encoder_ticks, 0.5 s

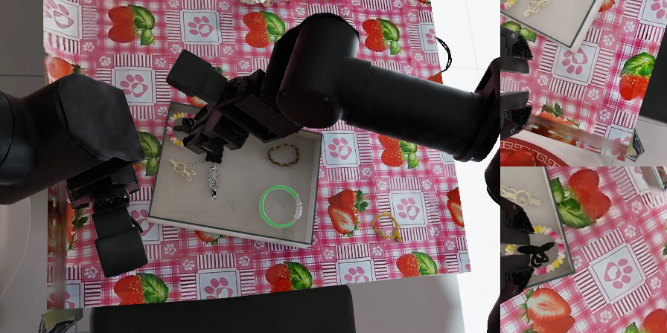R joints -60 -6 88 -71 -68 58 -11, 402 92 35, 14 28 -95, 88 -47 0, 11. L joints -114 42 -161 -124 -17 7 -36, 285 243 104, 0 0 -100, -26 97 0, 22. Camera 154 212 858, 21 -25 -95, -8 -97 23
1363,1977,3044,1242,1274,2711,1922,11,751,2530,213,635,1850,2131,1641,22

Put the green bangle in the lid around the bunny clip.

1361,1975,3040,1231,1262,2727,1906,16,751,2530,213,635,1850,2131,1641,20
